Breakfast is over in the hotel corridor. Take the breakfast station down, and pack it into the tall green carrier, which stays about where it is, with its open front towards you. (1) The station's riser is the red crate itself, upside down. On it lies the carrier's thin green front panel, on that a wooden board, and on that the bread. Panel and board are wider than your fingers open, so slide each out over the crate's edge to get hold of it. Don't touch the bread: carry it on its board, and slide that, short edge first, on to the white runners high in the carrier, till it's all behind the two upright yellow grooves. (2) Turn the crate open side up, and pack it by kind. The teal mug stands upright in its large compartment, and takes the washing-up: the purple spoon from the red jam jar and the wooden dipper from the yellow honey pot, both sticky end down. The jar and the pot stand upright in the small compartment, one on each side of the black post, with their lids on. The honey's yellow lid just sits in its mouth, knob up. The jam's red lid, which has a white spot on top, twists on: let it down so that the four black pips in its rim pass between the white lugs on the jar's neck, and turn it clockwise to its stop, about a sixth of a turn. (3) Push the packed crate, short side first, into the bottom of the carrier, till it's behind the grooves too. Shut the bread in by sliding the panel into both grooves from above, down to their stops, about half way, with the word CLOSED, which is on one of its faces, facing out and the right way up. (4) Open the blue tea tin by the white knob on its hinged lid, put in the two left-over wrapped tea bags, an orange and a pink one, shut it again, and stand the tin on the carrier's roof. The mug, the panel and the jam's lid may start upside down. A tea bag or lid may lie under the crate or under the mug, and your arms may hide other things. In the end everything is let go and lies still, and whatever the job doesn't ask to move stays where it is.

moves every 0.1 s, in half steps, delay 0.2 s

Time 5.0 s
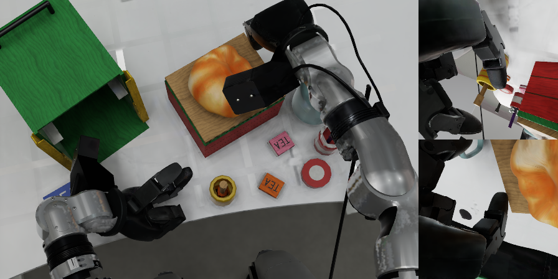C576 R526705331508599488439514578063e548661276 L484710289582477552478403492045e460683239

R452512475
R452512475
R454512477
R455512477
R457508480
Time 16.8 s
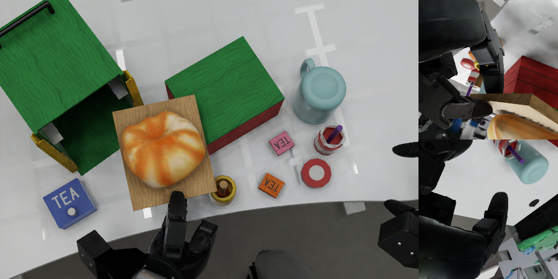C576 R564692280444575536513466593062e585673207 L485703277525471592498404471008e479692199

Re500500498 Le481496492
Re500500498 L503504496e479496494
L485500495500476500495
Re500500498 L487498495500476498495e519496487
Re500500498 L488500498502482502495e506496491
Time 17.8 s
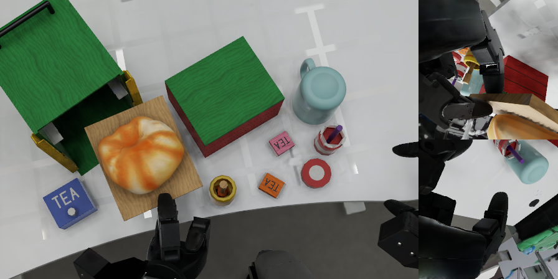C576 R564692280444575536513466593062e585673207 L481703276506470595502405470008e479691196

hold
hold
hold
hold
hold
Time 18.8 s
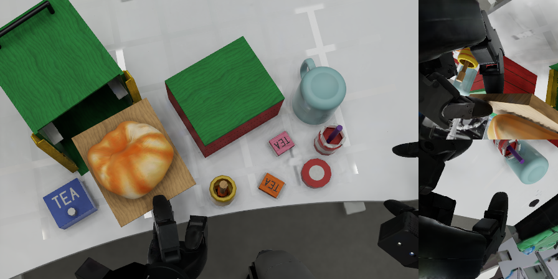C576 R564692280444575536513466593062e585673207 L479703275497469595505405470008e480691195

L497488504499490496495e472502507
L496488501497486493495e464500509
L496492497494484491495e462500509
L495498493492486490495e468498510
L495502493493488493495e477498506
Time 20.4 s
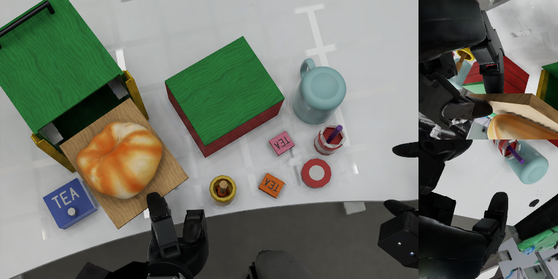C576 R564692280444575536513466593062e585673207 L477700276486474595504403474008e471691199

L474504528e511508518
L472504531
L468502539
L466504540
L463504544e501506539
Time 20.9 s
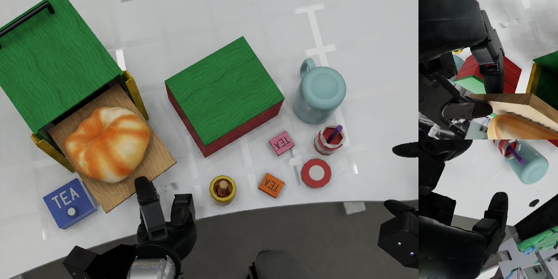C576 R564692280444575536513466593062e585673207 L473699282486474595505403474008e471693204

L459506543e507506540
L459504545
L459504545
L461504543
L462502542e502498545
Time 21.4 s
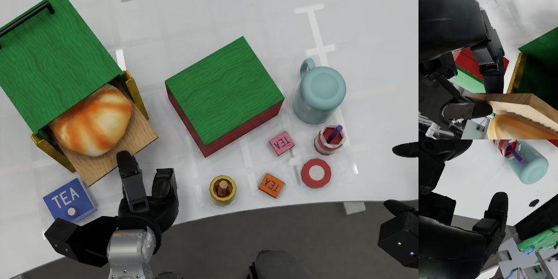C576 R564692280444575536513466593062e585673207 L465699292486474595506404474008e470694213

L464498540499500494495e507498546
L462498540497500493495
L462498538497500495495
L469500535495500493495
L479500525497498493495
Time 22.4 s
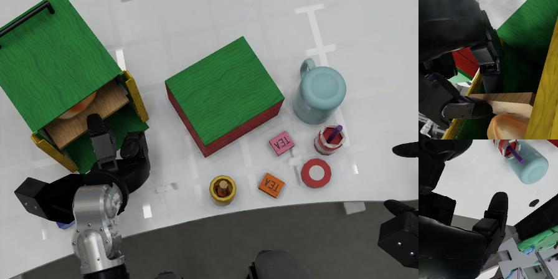C576 R564692280444575536513466593062e585673207 L454701306484478596501402478008e469692229

L485498513
L489498516
L489496516
L491496515e512492525
L494496511500502498529e516494521
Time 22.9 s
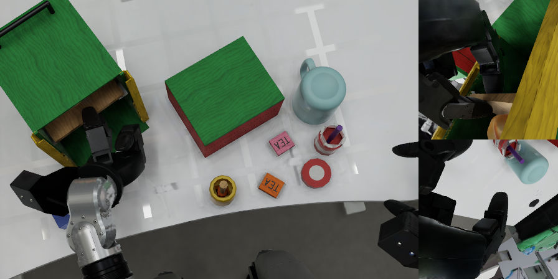C576 R564692280444575536513466593062e585673207 L452701309484478596500403477008e470691232

L495496505500500500529
L495496503500502502522
L503494505500502500515
L505494505502502500511
L501496504500500500508
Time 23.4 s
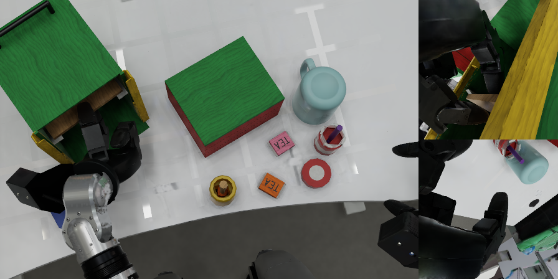C576 R564692280444575536513466593062e585673207 L451701310484478596500403478022e472690235

L501496504500502500507
L502498502500500500506
L500500500500500500506
L500500500500500500505
L500500500500500500505
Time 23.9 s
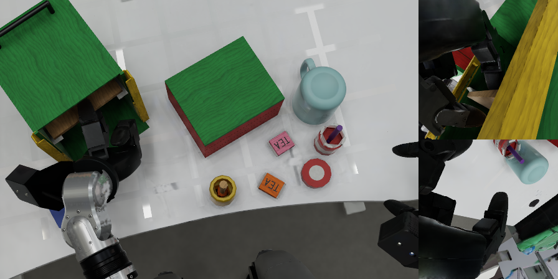C576 R564692280444575536513466593062e585673207 L451700310484478596500403477026e472690235

L498500500500500500505
L498500500500500500505
L500500500500500500505
L500500500500500500505
L500500500500500500505
R481504523494494497500
R460510547487488493500
R435514575472480487500 L507500485
R426520588459476480500 L513500472
R457524555464486485500e506488629 L513498476e525510484
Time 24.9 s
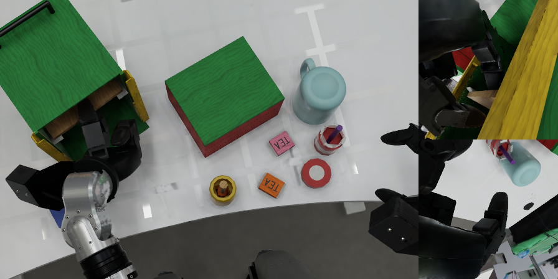C576 R559691286443577530507468594062e587674216 L451700310484478596500403478027e472690235

R491532515473498491500e499492549 L508494491e513504494
R476524532472490488500 L513496474
R472502539481488490500e488482575 L509498475e507510475
R487506526485494491500e493484549 L509494483e500506480
R477518536474490487500 L515494474
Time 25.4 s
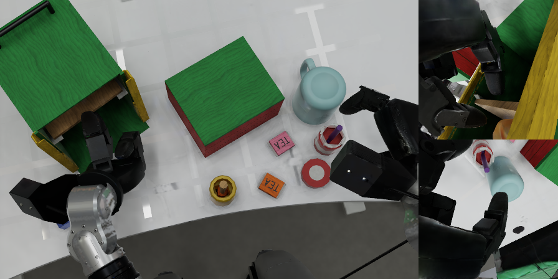C576 R549692298448585507491487599062e587673241 L453701305484479596500402478027e475692231

R447504575467476480500 L531504457508522500505
R435512596456468473500 L540506449516542501505
R446544579449468470500 L550510463520562504506
R456556573451468470500 L560520473516570501506e461494493
R479562555462476474500 L571542481503562496506e481494513
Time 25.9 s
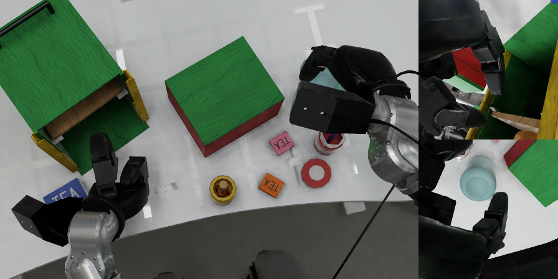C576 R537692311458588479473510596062e577666263 L457702297498474597500403474027e474694223

R497562538474482479500 L581556483491552492505
R512536523488492486500 L571554493485530495505
R511506516500496492500 L564540504485514495505
R512486514505500497500 L538522505491502496505
R502482513506500499500 L514512503494500499505e521502508
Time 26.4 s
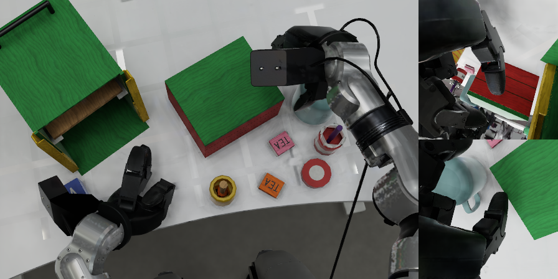C576 R531705319475584451461537584062e558663275 L471710295534474590488403477028e470693224

R502482513 L500504500498500500505e513500507
R501482515506502499500 L498504498498498500505
R502484513 L497504495498498500505
R502490509 L500502498498500498505
R499496504 L500500500500500498505
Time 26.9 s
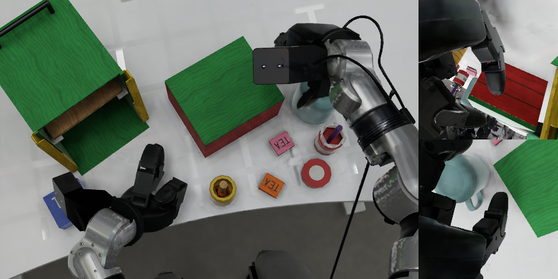C576 R532704320475584452461537585062e558662275 L475712296535477591488403480029e473693226

L500500500500500498505
L500498500500500498505
hold
hold
hold
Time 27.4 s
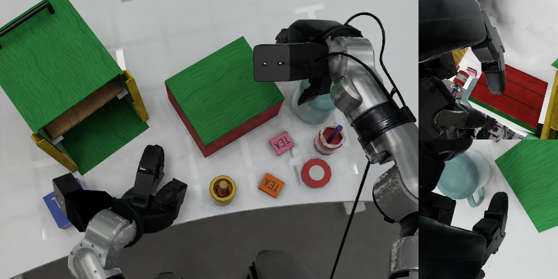C576 R532703321476585453462536585062e557662275 L474712296535477591488403480029e473693226

hold
R496512501
R493524503500498498500
R487522491
R485516481
R479506470
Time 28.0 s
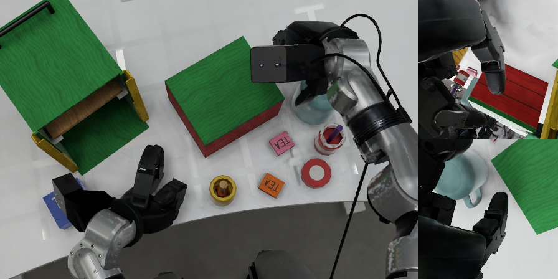C576 R531705321476585453461536585062e556663275 L474712296535477591488403480029e473693226

R475504463
R475502461
R473502460
R477500463
R478500465
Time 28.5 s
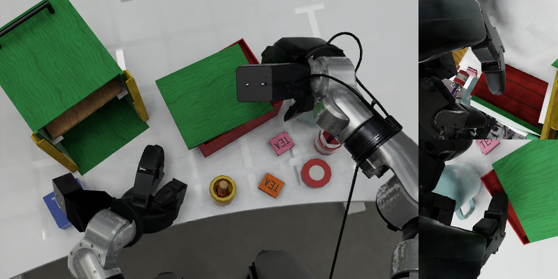C576 R526706315477585453461536585062e559665273 L474712296535477591488403480029e473693226

R493494484
R506488503
R517468517
R519450526
R521444526
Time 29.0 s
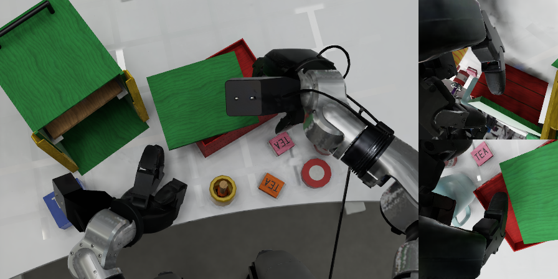C576 R524705311477586453461536585062e561666273 L474712296535477591488403480029e473693226

R518448522
R512468512
R505484505
R502496500
R500496500
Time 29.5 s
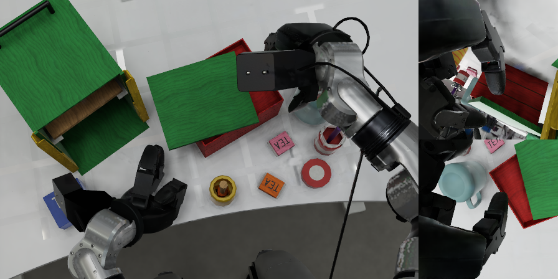C576 R527695316479586454461536585062e561660275 L474712296535477591487403480029e473693226

R500496500
R500494500
hold
hold
hold
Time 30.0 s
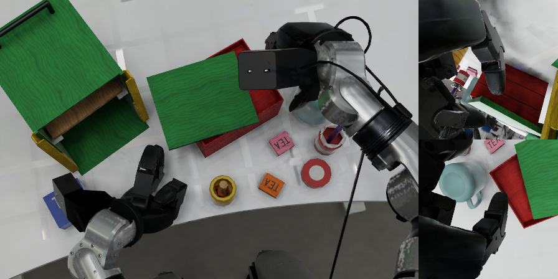C576 R528695316478586454461536585062e561660275 L474712296535477591487403480029e473693226

hold
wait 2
R510478492509508506500 L512498512502496500500
R519454483520516510500 L521498526
R542452459535526517500 L527500532
R527468466528518513500e560518463 L517504519e510498512
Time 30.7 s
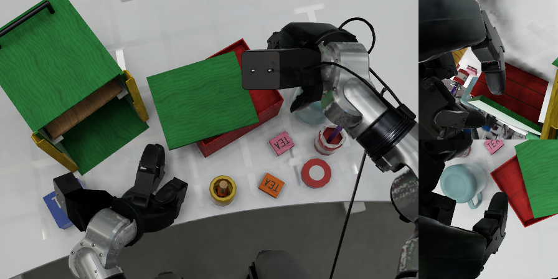C576 R529693315475586456463533587062e564660273 L475712297534476591487403479029e474693226

R537472454535522519500 L518506514
R519474477526514513500e537518464 L511504508e504500503
R549484456535524517500 L512504510
R527486475526516513500e534524451 L511502506e500500500
R554492453534524515500 L511502508
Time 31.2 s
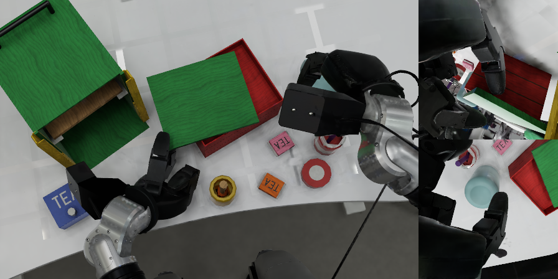C576 R537690305461589478476513596062e579665262 L479712301532476591487403479029e477693229

R563488447543528518500 L509502506500500502468
R590500423549534522500 L505502505500498502468
R588480431557532521500 L504502503500500502478
R589472438560530518500 L502500500500500502495
R575470449549522509500 L502500500500500502495
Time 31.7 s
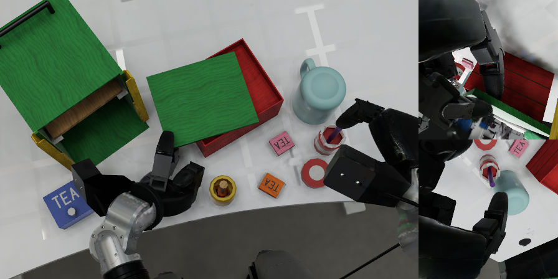C576 R551695289447585505497492600062e587674236 L481712302532476592487403479008e477693230

R559472456538514505500 L502500500500500502495
R533480478522504500500
R515492487510502500500
R501500494
R500506492
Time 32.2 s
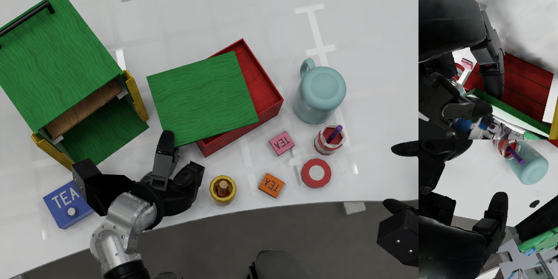C576 R564692280444575536513466593062e584674207 L481712302532477592488403479008e477693230

R500508490
R500508490
R497506493
R497504495
R496504497
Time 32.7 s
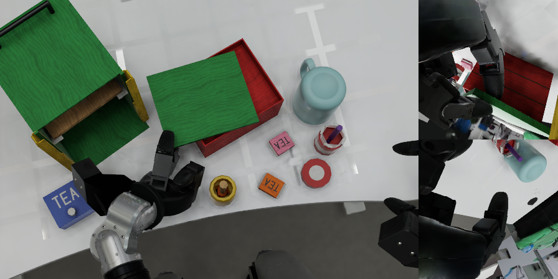C576 R564691280444574537513464592062e584674207 L481712302532477592488403479008e477693230

hold
hold
hold
hold
Re502498500 Le494500499
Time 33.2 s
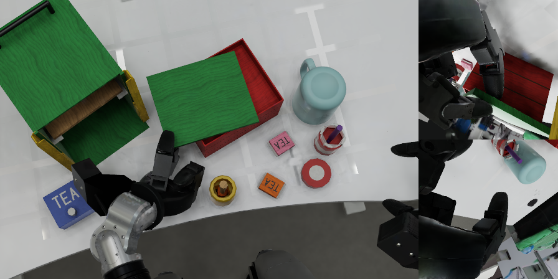C576 R564692280443574536513465593062e583674207 L481712302532477592488403480008e477693230

Re502498500 Le491500496
R475506512512498488500 L502478500
R475506512512496488500e498512512 L502478502e500500498
R458510518522494480500 L500462502504498501495
R471506513517496487500e495516513 L500474502e500500498
R480506508510498492500e496510509 L498480502e494500497
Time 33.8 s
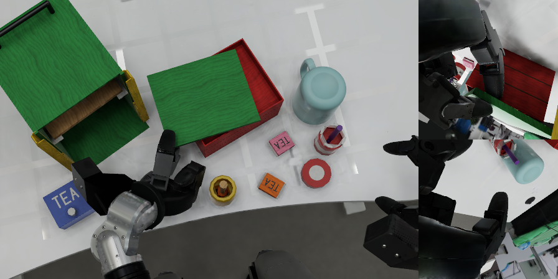C576 R561693281447575540511460591062e583675208 L481710302533478592489403480008e477693229

R498506500e498502502 L500492502e487500495
R473508515524498482500 L514458503508498510495
R473506515524498482500e491518515 L514456503508498510495e507502493
R476506508515496487500e494512511 L510464502509498506495e501502494
R465510512524494480500 L516452503510498512495
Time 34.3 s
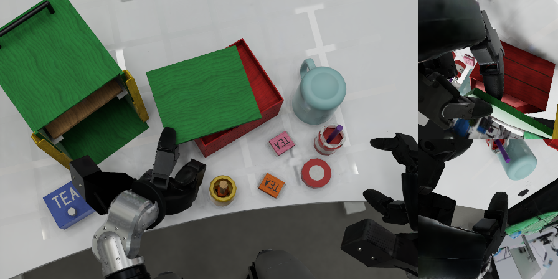C576 R556694284453574548505448586062e582678210 L482705302533477592492403478008e476693228

R469508514524496482500e489518516 L514458503508498510495e503500496
R476508508515496487500e491514513 L509466504509498508495e496500497
R492504499e498502502 L500494500e482500497
R471506511524496482500 L520454502515496517495
R473506511523496484500e489516514 L522452502515498515495e508500500
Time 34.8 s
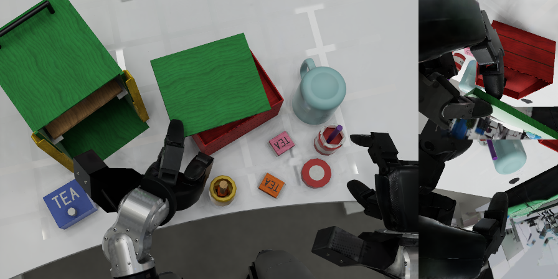C576 R552696286460572556497437578062e580682213 L485698303533474591499404473008e478693227

R478506506516496489500e492512511 L512464500512498514495e500500500
R468508510526494479500 L518452499516496525495
R469506510524494482500e486516518 L516456501514496521495e504500503
R454512518537492468500 L527422495528494534495
R445514520548490462500 L529404489538492546495
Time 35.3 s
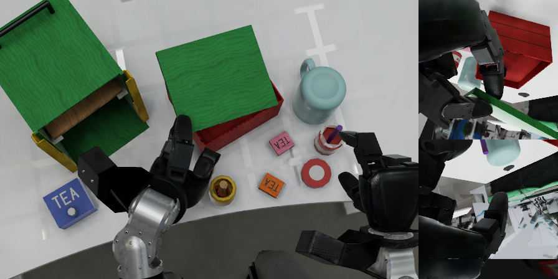C576 R548697289466566567488426567062e578685216 L489689302535470589510407464008e477694227

R428516527562488453500 L493406464535492531495
R424522526563488449500 L454430440525496509495
R417524527561488446500 L439454437512498492495
R415526529561488446500 L449458449508502489495
R419526527551490455500 L471470472505502493495
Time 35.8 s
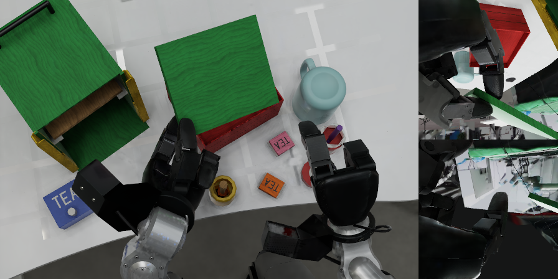C576 R536699297478542588461414532062e570691226 L487674296538461584529419449008e477694224

R426526525540490463500 L484486487
R453518511523494478500 L494498497
R475510501510496490500 L496502499
R488500498 L496502499
R490496500 L496500499
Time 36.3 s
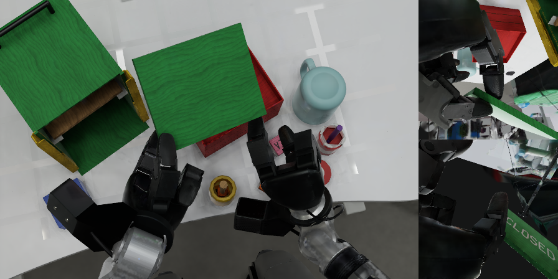C576 R524703303482519596438422504062e558694238 L483670291538457582525420446008e473694221

R488494500
R488494500
R490496500
R494496501
hold
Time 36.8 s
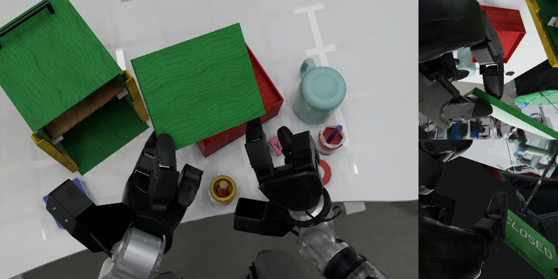C576 R523703303481518597438422502062e558694238 L482670291538457582525420446008e473694221

hold
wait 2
R509486485494498509500
R517472473490496520500
R520464469471500537494
R519466475453504546494
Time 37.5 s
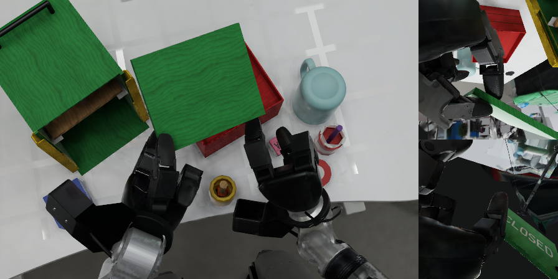C576 R523702301480519596439421503062e559694236 L482670291537457582525420446008e473694221

R516470481438506549492
R513474484434506548494
R510478488432504546493
R512482488433502544495
R513488486431500544493
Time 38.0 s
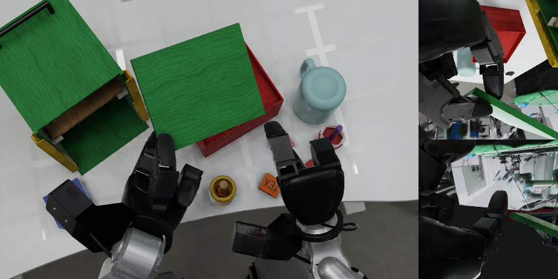C576 R526696296474547584466414538055e564694227 L482670291537457582525419446008e473694221

R511490486431498544495
R509494485430496546494
R509494485430494546495
R509496487430492546494 Le488498498
R507498487432492546495 Le486498497
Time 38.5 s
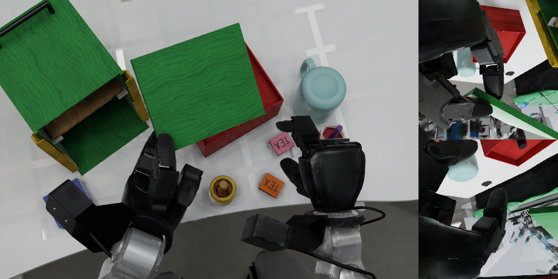C576 R527694292454572552490438578049e564694226 L482670291537457582525419446008e473694221

R507502487432492546494
R507504485434490548495
R507504485433490550495e486500532
R505506485435490553500e485500528
R506506489439492555495
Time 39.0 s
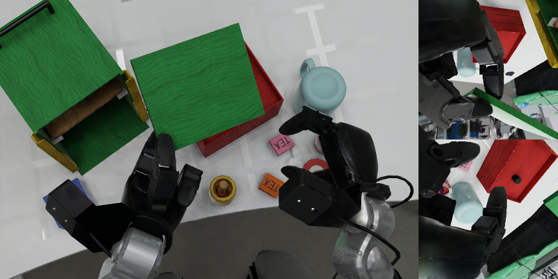C576 R527692289427568512498481598043e561694233 L482670291537457582525419446008e472694221

R504510489438492557500
R502510488442492560506
R500510488443494562500
R500510488449496566500
R498510487452498568500
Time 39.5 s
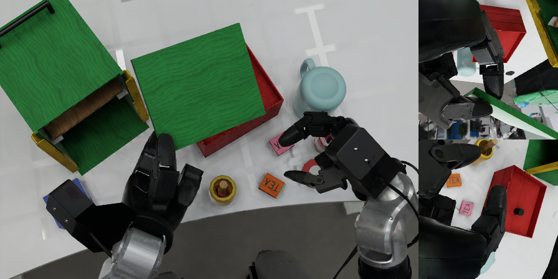C576 R528692287406531484491523597039e558695238 L483670291537457582525419446008e472694221

R496510487458500571500
R496512487461502574500
R494514487467506575500 L506520491510506500495
R498508491480504549500e479502482 L506520491510506500495e493502470
R499502494493502525500e500502490 L505516495506504503495e494500480
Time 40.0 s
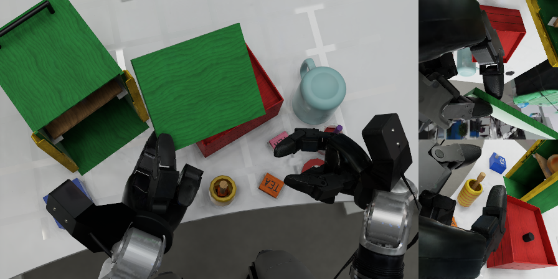C576 R527695285404475485475545585038e551696236 L483670290537455581524420445008e472694220

R497502493492504533500 L507518493516506503495
R493502493492502531500e490502486 L505520493514504501495e503500474
R497502495494502521500e498500489 L503518494507502503495e503500482
R498498498501498506500e513500494 Le500500500
R499498496e515500495 Le500500502
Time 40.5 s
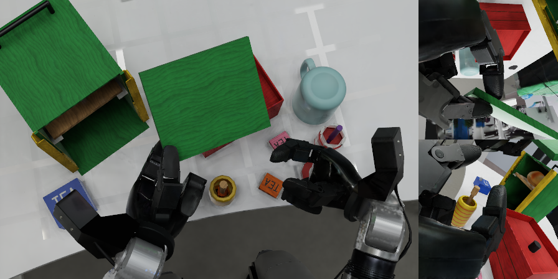C576 R526696284413451493467546582038e547696233 L484675288541449576521425438008e471694214

R497496495e515500495 Le500500502
R495496495e513500494 Le502500502
R496498497e515500495 Le502500502
R493506495495508528500 L508524489520510502495
R495506495495508528500e488500486 L508524489520510502495e499498475
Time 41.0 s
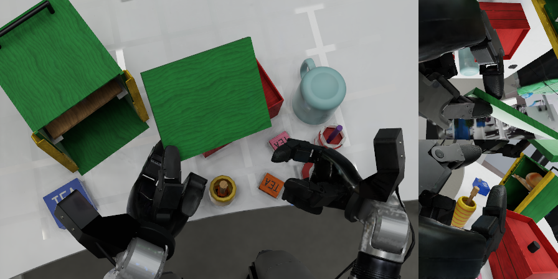C576 R526696284414449493466545582038e550696232 L484675288541448575521425437008e471694213

R498504500496508520500e496500489 L505522493512508502495e499498484
R506500503e515500497 Le498500500
Re517500495 Le500500502
Re517500497 Le500500502
R495506495493508527500 L508522489520510500495
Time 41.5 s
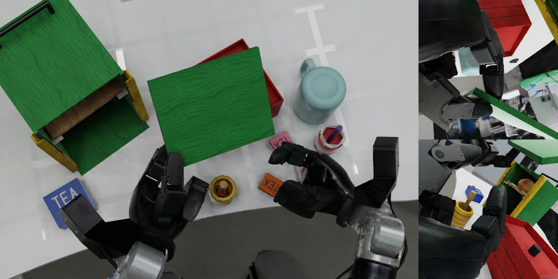C576 R525697283420440497464543583038e549696229 L485678287545442568519431430008e471694210

R495506495493508527500e488500488 L508522489520510500495e499498484
R498504498495506517500e498500491 L505520493512506502495e498498489
R506500501e517500497 Le498500500
Re517500497 Le500500500
R492502499499508516500 L509522487520510502495
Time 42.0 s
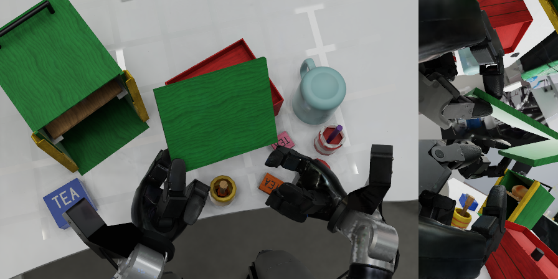C576 R524698282428431501462541583038e549696228 L486681286548437561516438423008e471694208

R492502499497508516500e494500491 L509522487520510502495e500498492
R496502501498506510500e503500493 L506522491512508502495e499500494
Re519500497 L502504498e500500500
Re517500497 Le500500500
R492502499497506516500 L508522489520510502495
